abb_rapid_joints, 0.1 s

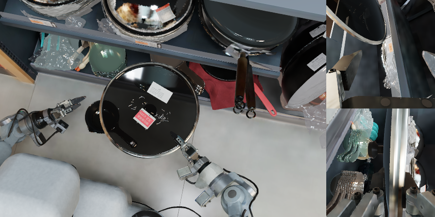R joints -153 31 83 126 -51 36 27, 292 -218 339, 58 79 -21, 9 19 98, 14. L joints 89 -51 -24 -98 100 -16 -58, 354 130 257, 53 -81 25, 55 10 -83, 81. Camera 90 -231 1524, 23 5 -97, 22 -98 0
T_ROB_R: MoveAbsJ [-152.5,31.4,83.1,125.9,-50.9,36.1,27.1], vmax, fine, tool0;
T_ROB_R: g_MoveTo 14.1;
T_ROB_L: MoveAbsJ [88.8,-50.6,-23.8,-97.7,100.2,-15.6,-57.9], vmax, fine, tool0;
T_ROB_L: g_MoveTo 80.7;

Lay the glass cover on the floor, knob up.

T_ROB_R: MoveAbsJ [-151.0,23.5,82.7,128.7,-46.4,33.8,22.8], vmax, fine, tool0;
T_ROB_R: g_MoveTo 0.0;
T_ROB_L: MoveAbsJ [82.4,-51.8,-20.1,-93.7,108.5,-6.7,-64.7], vmax, fine, tool0;
T_ROB_L: g_MoveTo 79.3;
